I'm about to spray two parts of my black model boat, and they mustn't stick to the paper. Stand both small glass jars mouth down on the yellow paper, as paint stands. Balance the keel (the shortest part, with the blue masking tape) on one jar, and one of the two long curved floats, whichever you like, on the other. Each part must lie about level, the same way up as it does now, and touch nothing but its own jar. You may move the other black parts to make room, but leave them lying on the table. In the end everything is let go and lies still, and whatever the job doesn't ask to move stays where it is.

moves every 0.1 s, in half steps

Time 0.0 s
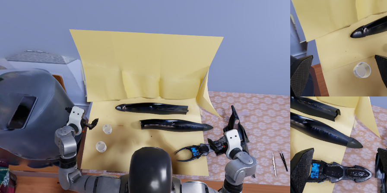C564 R578721313472561575594503533083e579717251 L441724337533562572592496461083e432714268

L502502498496502502500
L503506494491504505500
L506512487481508510500
L510514481473514513500
L513518476466516516500
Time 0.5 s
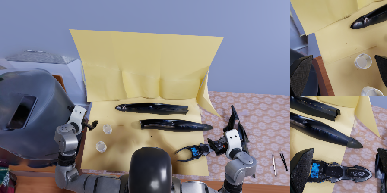C564 R578721313472561575594503533083e579717251 L441726335530572562590500457083e430708270

L517524474461518515500
L517528472460518517500
L516530468460516517500
L516532464462516519500
L515534460462516521500
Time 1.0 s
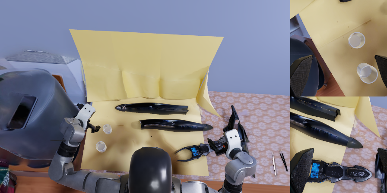C564 R578721313472561575594503533083e579717251 L444730329524590536583500445083e428697275

L517536458463516525500
L517536458463516527500
L515538454461514527500
L509538455461514529500
L505536455463514531500
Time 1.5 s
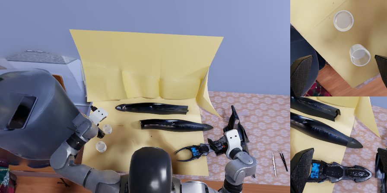C564 R578721313472561575594503533083e579717251 L448735323510599513575501434083e430691281

L506538451461514531500
L509542442457512529500
L505546441455508530500
L498536454466504520500
L498524464474504521500
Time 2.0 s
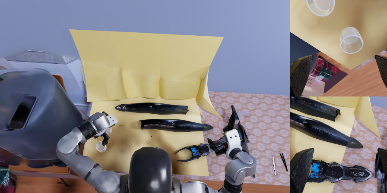C564 R578721313472561575594503533083e579717251 L450741314486598489565501424083e438680292

L501516476480506521500
L506510479480506521500
L500510480482504518500
L502508486484506518500
L505508487484506518500
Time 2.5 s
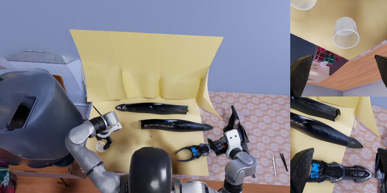C564 R578721313472561575594503533083e579717251 L451744310470593478559499419083e445678298

L503504492490502513500
L501500494493500511500
L502500496495502509500
L504498498497502506500
L502496502e515488504
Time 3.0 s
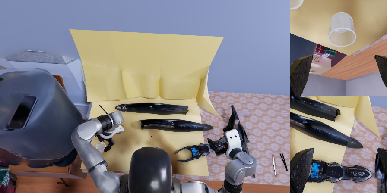C564 R578721313472561575594503533083e579717251 L451745308463589473557499418083e450678302

L502496504e510488503
L502498504
L502498504
L502496504
L502496504
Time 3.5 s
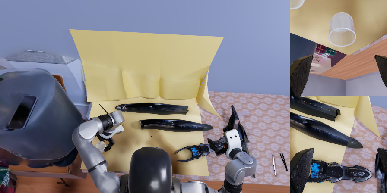C564 R578721313472561575594503533083e579717251 L451745309463589473557499418083e451677302

hold
hold
hold
hold
L496518498
L492538497
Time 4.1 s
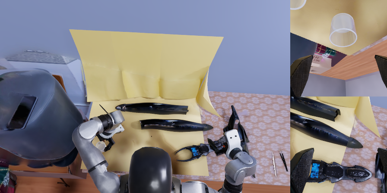C564 R578721313472561575594503533083e579717251 L451745309462589474557500418083e451677302

L487562494498500500492
L485574494500500500492
L486562498502500500495e505526507
L486542504504502500493e507512505
L488530497502500500493
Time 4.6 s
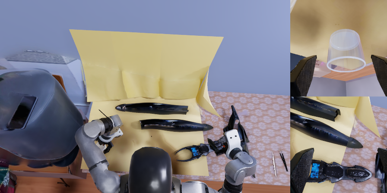C564 R578721313472561575594503533083e579717251 L449759308463589474557499418071e451684303

L493518495500498500460
L497510494498500500463
L498504496498500500477
L498504496498500500487
L498504496498500500487
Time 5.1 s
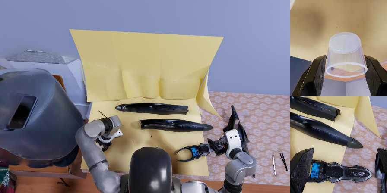C564 R578721313472561575594503533083e579717251 L448760308463589474557500418046e451685303

L496504497500500500487
L500496498502504498490
L506490497505506493490
L516478500510510483490
L528470501515514472490
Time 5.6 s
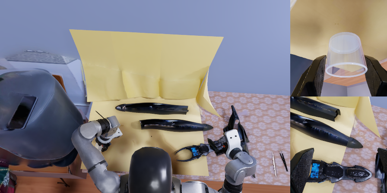C564 R578721313472561575594503533083e579717251 L449757308468592479556500417046e448682301

L535478504518520466490
L537488506518524464490
L541496507518526464490
L544498511519526461490
L544500511521526461490
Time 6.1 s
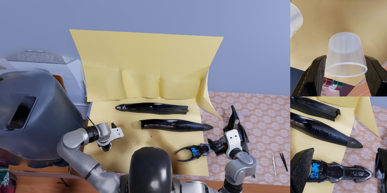C564 R578721313472561575594503533083e579717251 L456755309493600495544499410046e438678292

L546500511521524461490
L547502506517524462490
L549502504513526460490
L549502506513526458490
L551500506513526458490
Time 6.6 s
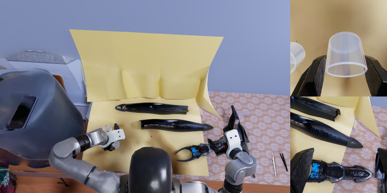C564 R578721313472561575594503533083e579718251 L466755310523597505529498404046e433679284

L551498506513524458490
L549498508513524458490
L547496506511522458490
L547496506509522457490
L545494505507522457490
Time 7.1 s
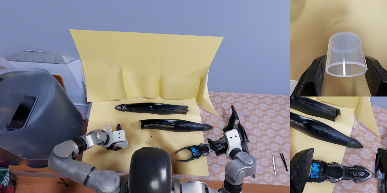C564 R578721313472561575594503533083e579718251 L476755311553585505514497401046e432683283

L541492503507522455490
L539490505507522455490
L541490507509522455490
L539494509507520455490
L533496510505516457490
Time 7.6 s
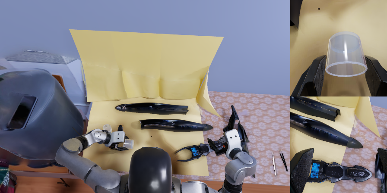C564 R578721313472561575594503533083e579718251 L485757311577564495496496400046e434692288

L522494511504510469490
L514496512505506477490
L511500509504504481490
L511504507502502484490
L507502507502502486490
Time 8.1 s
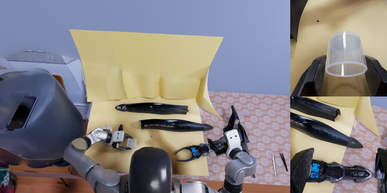C564 R578721313472561575594503533083e579718251 L488758312585551491490498400046e438701291

L505502505501502490490
L503502506501500494490
L500500504502498496519
L500498500500498496519e495508491
L500498498500498496513
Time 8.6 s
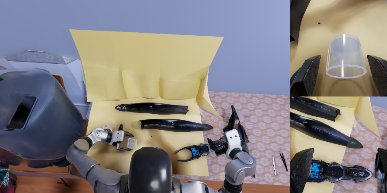C564 R578721313472561575594503533083e579718251 L489759313587548491490500401062e439704291

hold
hold
L498500496
L498500496
L498502498499500506500
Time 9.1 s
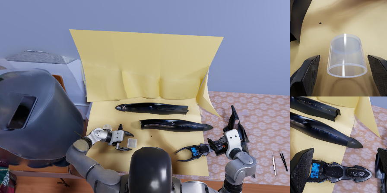C564 R578721313472561575594503533083e579718251 L488759313587548491490500400063e438703290

L498502498499500512500
L500502498501500524500
L500504496502500534500
L501508492501502542500
L500512486500502546500
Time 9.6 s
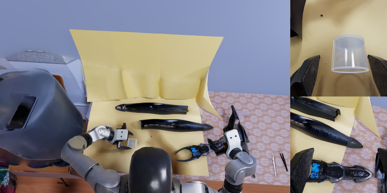C564 R578721313472561575594503533083e579718251 L488758314574567493490501400063e437695291

L498512486500502548500
L494512487500500548500
L495512489502500548500
L493510491502500548500
L493508493502500548500e523486523
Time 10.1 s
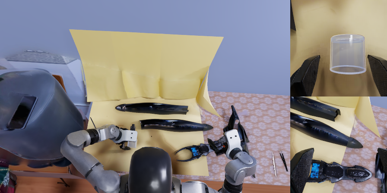C564 R578721313472561575594503533083e579718251 L487759314549587495489501401063e439686294

L493508493502498548500e530490529
L496502498504498546500
L496498502506500546500
L494498501506498548500
L494498501504498548500
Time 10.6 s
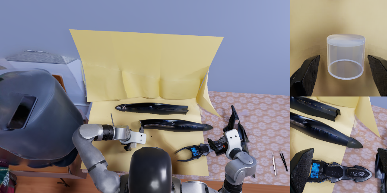C564 R578721313472561575594503533083e579718251 L486761313515599498488500401063e449684302

L492498501504496548500
L490498503506496546500
L491496505508496545500
L491494507508496547500
L493492507508496547500
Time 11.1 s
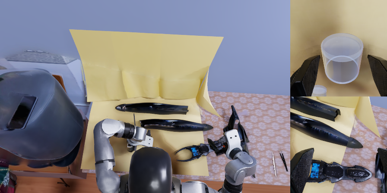C564 R578721313472561575594503533083e579718251 L486761312476597501487498401063e469686308

L491492507508496547500
L491492507507496543500
L489492509507496539500
L487492510505496526500
L491494511506496513500
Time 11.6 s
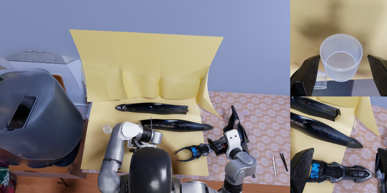C564 R578721313472561575594503533083e579718251 L485761312452587503489497401063e484690307

L494494513507498505500
L497496510
L497496506e506488499
L498498504e506488499
hold
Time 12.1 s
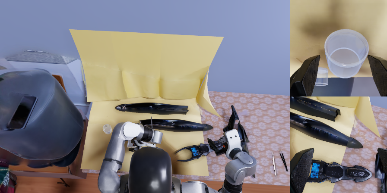C564 R578721313472561575594503533083e579718251 L485760313450586505490499401063e485689307

hold
hold
hold
hold
hold
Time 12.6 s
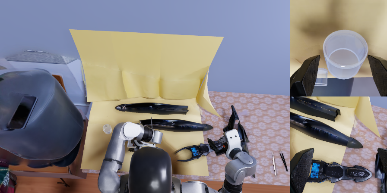C564 R578721313472561575594503533083e579718251 L484761313450586504490499401063e485689307

hold
hold
L500498502500502500469
L500498502500502500469
L500500500500500500482
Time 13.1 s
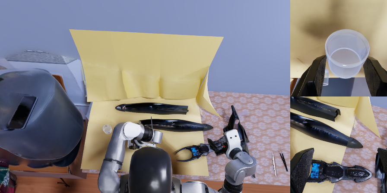C564 R578721313472561575594503533083e579718251 L485760313450586505489500401045e485689307

L500500500500500500488
L500500500500500500488
L500500498498500500488
L504494500499500494490
L508486501499500490490
L520476498499500476490
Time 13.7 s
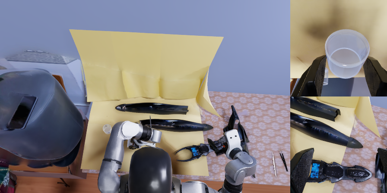C564 R578721313472561575594503533083e579718251 L484759313452587504490499401045e484688307

L530472494496500464490
L537480487495500456490e450452502
L547488486494502452490e451462498
L546498484492500451490
L542502485492500451490
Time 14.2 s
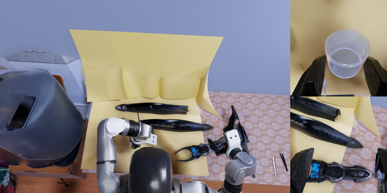C564 R578721313472561575594503533083e579718251 L491755312482598500492499400045e471680308

L549502490496502450490
L553500491498502450490
L556498493498502450490
L558496495500502448490
L562494495500502448490
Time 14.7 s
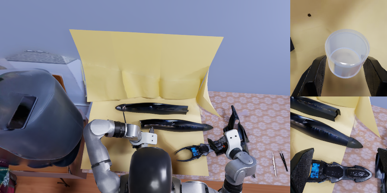C564 R578721313472561575594503533083e579718251 L499756310517598498494499400045e458682306

L562492493500502448490
L562490495500504448490
L558488495500502448490
L556486497502502447490e461546479
L554484497502502447490e463550476
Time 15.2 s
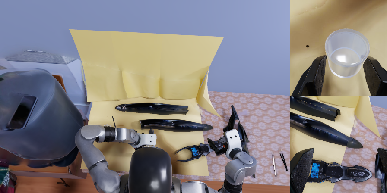C564 R578721313472561575594503533083e579718251 L509757308551586495495497400045e449690302

L552482500504502447490
L553478506505502445490
L549484504503500445490
L545490505504500449490
L533490506506500463490
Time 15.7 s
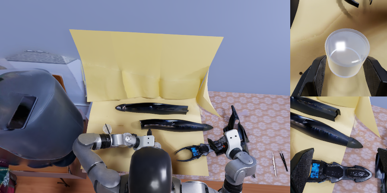C564 R578721313472561575594503533083e579718251 L517758306576565495496497400045e445701297

L527490507505500473490
L521496504504500479490
L518500502502500480490
L516500502502500482490
L514496502502500484490
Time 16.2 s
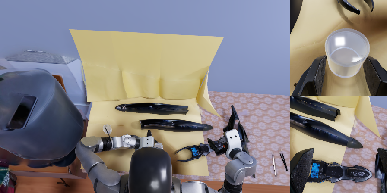C564 R578721313472561575594503533083e579718251 L520760307584554496496499400045e446707296

L512498503502500486490
L510500503503500488490
L510496501503500490490
L508492501501500494490
L508488501
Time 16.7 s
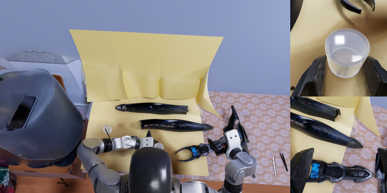C564 R578721313472561575594503533083e579718251 L521761307586550496496500400045e447710295

L506490501
L506490501
L508488501
L506490499
L504494498
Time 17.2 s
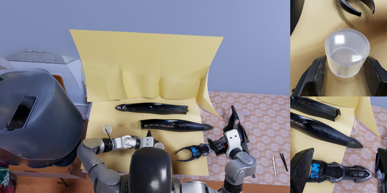C564 R578721313472561575594503533083e579718251 L522760307587549496496500400045e447710295

L502496500
hold
hold
hold
L500500500500500500520
L500500500500500500520
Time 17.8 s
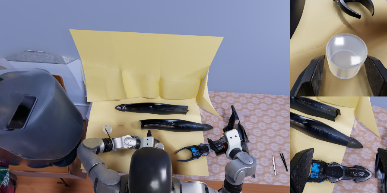C564 R578721313472561575594503533083e579718251 L522760307587549496496500400056e447710295

L500502500500500500513
hold
hold
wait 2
L500486498
L500470498
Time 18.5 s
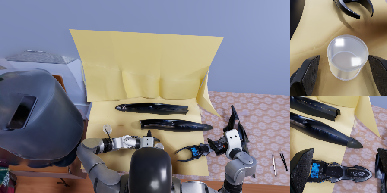C564 R578721313472561575594503533083e579718251 L522759307587549496495500400063e446710295

L490444501500496500507
L483430506500490500507
L461444511498476500500
L447464510498468498500
L433482514498462498500
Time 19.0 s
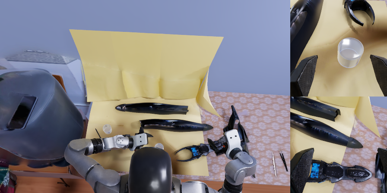C564 R578721313472561575594503533083e579718251 L512749310586550510511500401070e437700290

L431490516500462496500
L449494512500472496500
L447496512502474498500
L437498516500472498500
L426500517500470500500
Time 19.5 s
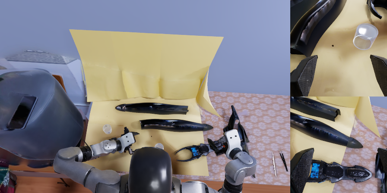C564 R578721313472561575594503533083e579718251 L498748313582549530534500406070e431695281

L426500517500470498505e481486458
L420502520500470498505e483486460
L419496526502470498500
L447492525504480500500
L444498519502478500500
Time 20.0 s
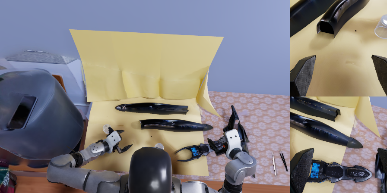C564 R578721313472561575594503533083e579718251 L483748318575548546553500415074e428692274

L432502518500474500500
L412504521500468500500
L439504513500478500500
L439504511498476502500
L433504512498472502500
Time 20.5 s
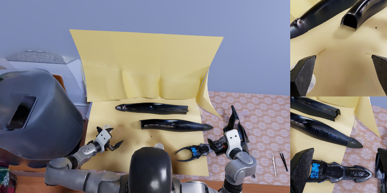C564 R578721313472561575594503533083e579718251 L470747322565547560567500426074e427690272

L425506513498470502500
L449506508498480502500
L454506506498482502500
L456506503496480502500
L454506504496478502500
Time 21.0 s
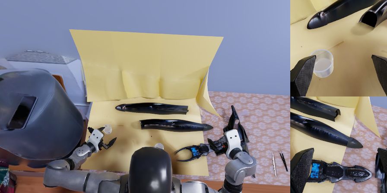C564 R578721313472561575594503533083e579718251 L461747324557546568577498437074e427689270

L458506503497482504500
L464508502498484504500
L470508500498488504500
L472508499498488504500
L471508497496488502500
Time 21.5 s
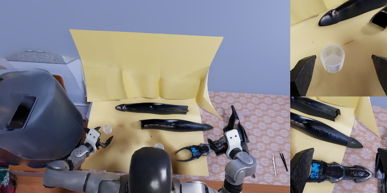C564 R578721313472561575594503533083e579718251 L457747325551546573582498443074e427689270

L469508498496488502500
L471508497497488504500
L477506497497492504500
L481506494497494504500
L483508494497496504500
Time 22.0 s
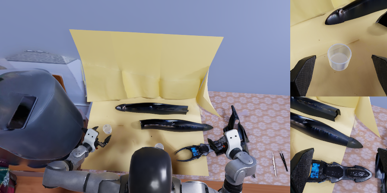C564 R578721313472561575594503533083e579718251 L454747326547546575585499447074e426689270

L485508494497496504500
L485508494
L487508494
L489506495
L494504497
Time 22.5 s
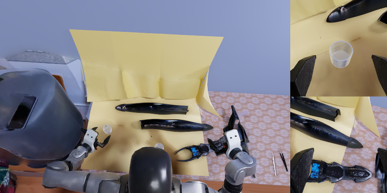C564 R578721313472561575594503533083e579718251 L453748325546547575586499448074e426689269

L496502498
hold
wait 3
L503516508
L506530515
L512550529
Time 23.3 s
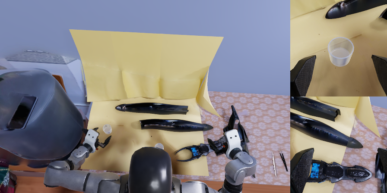C564 R578721313472561575594503533083e579718251 L454752326546548575586498448074e427692271

L513558539
L506542534
L499522526504500502494
L500512520504500502494
L506506515502500500460
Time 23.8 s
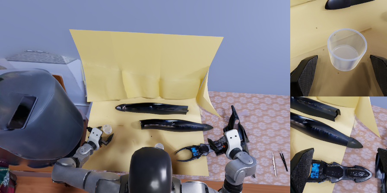C564 R578721313472561575594503533083e579718251 L455761331545549575586499449069e429701274

L503498512502500500460
L503494508502502500473
L503494508504502500489
L503494508504500500488
L505494507504500500488
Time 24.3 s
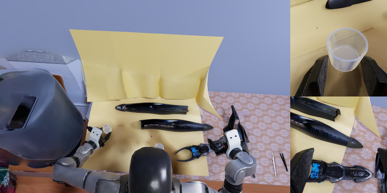C564 R578721313472561575594503533083e579718251 L455762331545549575586499449041e429701275

L507486505498504500490
L506480503492506503490
L508474497481508510490
L511474491472512516490
L512486486464514522490
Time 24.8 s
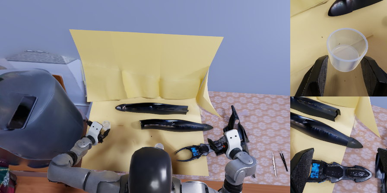C564 R578721313472561575594503533083e579718251 L455755333543559568584501446041e428692275

L514500482461516525490
L514508482461518527490
L508510483461516527490
L504510485461516529490
L503508488463516529490
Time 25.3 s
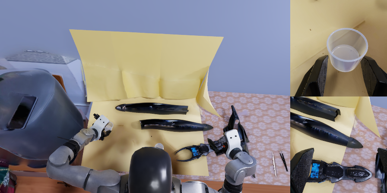C564 R578721313472561575594503533083e579718251 L457755331536583543576500436041e429686278

L505506487463516531490
L501504490466514532490
L497504492468514536490
L495502493468514536490
L493500495470514536490
